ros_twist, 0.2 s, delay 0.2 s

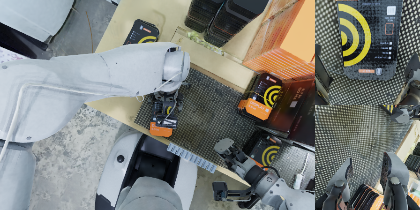R 250 -133 125, 27 65 -71, 63 44 64, 41. L 330 78 27, -42 -14 -90, -19 98 -6, 108. Camera 337 107 708, -2 -1 -100, 30 -95 0

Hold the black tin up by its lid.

right_twist: {linear: {x: 0.000, y: 0.000, z: 0.000}, angular: {x: 0.00, y: 0.00, z: 0.00}}
right_gripper: {position: 0.040}
left_twist: {linear: {x: -0.002, y: -0.001, z: -0.021}, angular: {x: 0.00, y: 0.00, z: 0.00}}
left_gripper: {position: 0.108}
